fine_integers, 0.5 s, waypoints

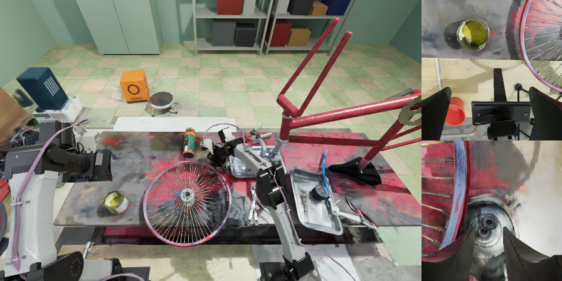R 506 -50 41, 19 60 -77, 96 -28 2, 31. L 269 371 321, 46 0 -89, 0 -100 0, 87. Camera -51 -5 881, 65 -3 -76, -3 -100 1
50558,-4963,4065,-21054,-15942,-7678,3112,26908,37069,32057,30483,77,7490,8700

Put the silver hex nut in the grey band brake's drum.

49353,-12945,10238,-25762,-14436,-5915,3039,26919,37066,32074,30478,77,7505,8700
